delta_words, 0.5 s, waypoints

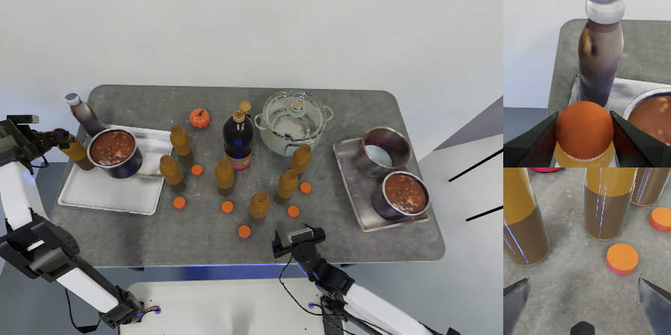R 172 875 222, -23 59 77, 96 1 28, 88. L -558 746 480, -3 63 78, 100 -1 5, 40. Camera 949, 5 89 45, 100 -5 0

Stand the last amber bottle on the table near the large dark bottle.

R tipaway 0 open 1 L left 3 up 70 near 30 cw 4 close 40
